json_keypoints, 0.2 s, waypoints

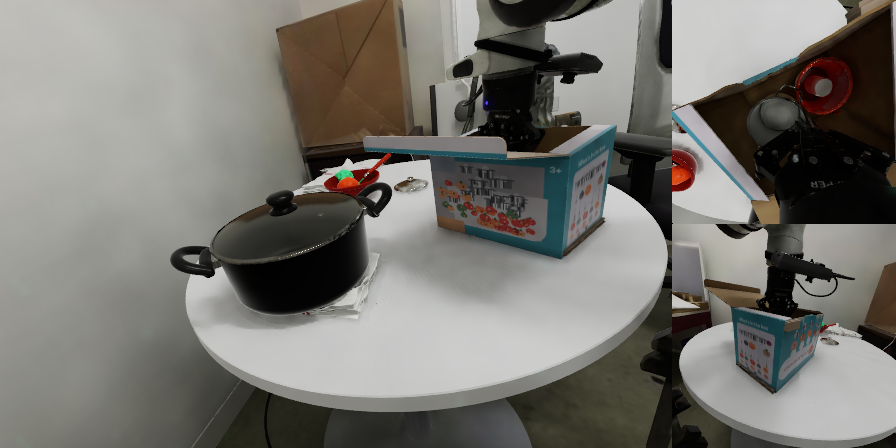R 461 -61 103, 1 1 -100, -90 43 0, 7. Camera 193 471 313, 77 -49 -40, -60 -77 -21
{"arm": {"points": [460.4, -61.8, 223.3, 473.3, -66.6, 103.3, 448.7, -54.7, 103.3]}}

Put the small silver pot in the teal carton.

{"arm": {"points": [472.0, -60.5, 194.4, 480.2, -65.3, 74.3, 462.3, -56.4, 74.4]}}
